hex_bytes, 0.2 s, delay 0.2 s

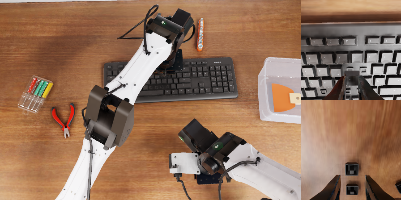R 152 862 130, -2 100 3, -5 -3 100, 27. L 49 846 424, 2 100 8, 100 -2 4, 15. Camera 897, 1 93 36, 100 -1 0

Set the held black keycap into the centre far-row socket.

8058018037F98007F0B807FA7FD807800800800E06
